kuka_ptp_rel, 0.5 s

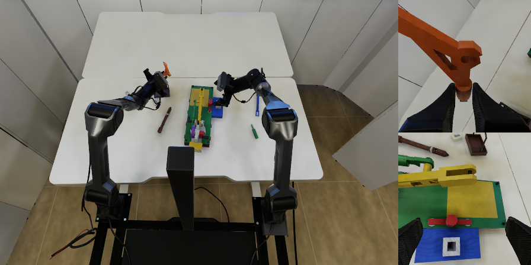R joints 7 133 -107 49 57 -106, 501 -90 123, 20 67 -71, 98 -7 21, 99. L joints -11 125 -74 20 -36 35, 576 162 149, 90 -37 -23, -41 -56 -72, 18. Camera -198 -17 968, 50 0 -87, 3 -100 2

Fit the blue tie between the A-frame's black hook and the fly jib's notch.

R: GRIP(99.4)
L: PTP_REL {A1 -2.53, A2 7.94, A3 -10.78, A4 14.34, A5 -13.43, A6 14.10}
L: GRIP(4.3)
